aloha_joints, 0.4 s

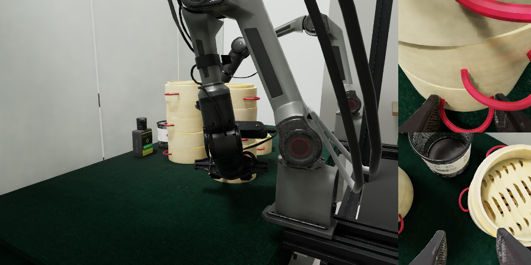R joints 13 109 -83 19 42 -34, 454 -156 166, 41 32 -85, 58 -81 -2, 41. L joints 9 118 -11 69 -61 13, 197 156 32, 33 -76 -56, -91 -41 1, 43. Camera -106 773 289, 53 -82 -22, -84 -54 0
[0.150, 2.061, -0.183, 1.206, -1.063, 0.234, 0.43, 0.222, 1.896, -1.444, 0.326, 0.727, -0.598, 0.41]

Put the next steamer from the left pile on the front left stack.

[0.144, 2.058, -0.177, 1.190, -1.053, 0.242, 0.00, 0.206, 1.899, -1.455, 0.335, 0.694, -0.612, 0.42]
